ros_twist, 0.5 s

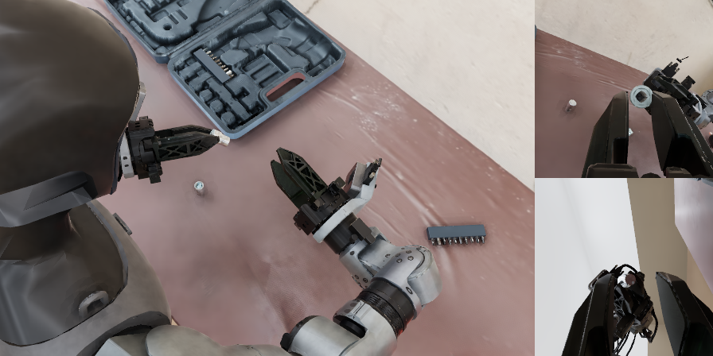R 257 9 140, 1 99 15, -18 15 -97, 27. L 206 82 166, 89 -45 -9, -32 -75 58, 15. Camera 39 -212 710, 30 34 -89, 75 -67 0

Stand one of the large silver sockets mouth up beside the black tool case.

right_twist: {linear: {x: -0.011, y: -0.080, z: -0.071}, angular: {x: -1.09, y: -0.84, z: -0.38}}
right_gripper: {position: 0.028}
left_twist: {linear: {x: -0.031, y: 0.063, z: -0.093}, angular: {x: 0.68, y: 0.38, z: -0.25}}
left_gripper: {position: 0.000}
